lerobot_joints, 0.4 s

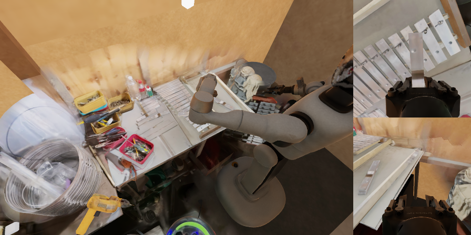R joints -59 -12 -31 127 73 15 15, 385 -319 150, 77 28 -57, 34 -94 1, 45. L joints -31 -41 89 -95 5 23 73, 505 310 127, 12 24 -96, -89 46 0, 30. Camera -75 755 1079, 51 -28 -81, -49 -87 -1
{"right_j1.pos": -59.2, "right_j2.pos": -12.2, "right_j3.pos": -31.0, "right_j4.pos": 127.2, "right_j5.pos": 73.2, "right_j6.pos": 14.6, "right_j7.pos": 14.6, "right_grip.pos": 44, "left_j1.pos": -30.8, "left_j2.pos": -41.2, "left_j3.pos": 89.5, "left_j4.pos": -94.8, "left_j5.pos": 5.1, "left_j6.pos": 23.5, "left_j7.pos": 72.7, "left_grip.pos": 30}

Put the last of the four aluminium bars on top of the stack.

{"right_j1.pos": -59.2, "right_j2.pos": -12.2, "right_j3.pos": -31.0, "right_j4.pos": 127.2, "right_j5.pos": 73.2, "right_j6.pos": 14.6, "right_j7.pos": 14.6, "right_grip.pos": 45, "left_j1.pos": -30.5, "left_j2.pos": -48.1, "left_j3.pos": 89.4, "left_j4.pos": -95.7, "left_j5.pos": 5.3, "left_j6.pos": 21.5, "left_j7.pos": 71.0, "left_grip.pos": 0}
